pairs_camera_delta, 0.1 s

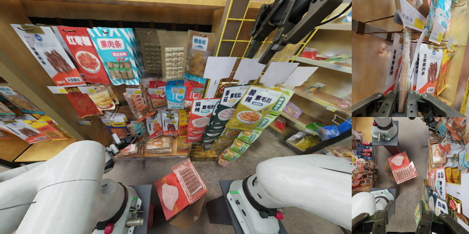R 206 -154 249, -20 72 67, -10 -69 71, 49. L -311 138 830, 74 -50 45, 66 41 -63, 12. Camera 1217, 3 -72 -70

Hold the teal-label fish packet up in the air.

R: position x=+0 y=+0 z=+0 grip=+1 | L: position x=+0 y=+10 z=-19 rotation rx=+0.2 ry=-0.7 rz=-0.5 grip=-12
